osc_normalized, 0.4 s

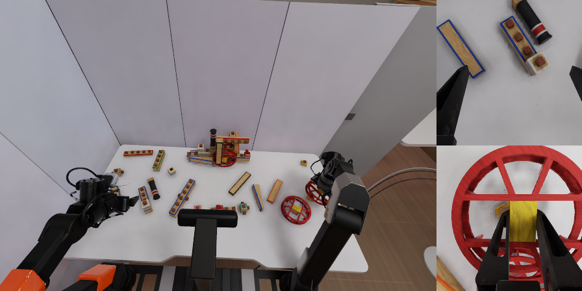R 346 -506 79, 20 -30 -93, -86 -51 -1, 24. L 225 327 175, 69 -1 -72, -3 -100 -1, 97. Camera -100 -13 808, 70 -1 -72, 3 -100 4

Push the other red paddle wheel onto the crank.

[-0.287, -0.032, -0.005, -0.047, 0.016, -0.438, 1.00, 0.000, 0.000, 0.000, 0.000, 0.000, 0.000, -1.00]
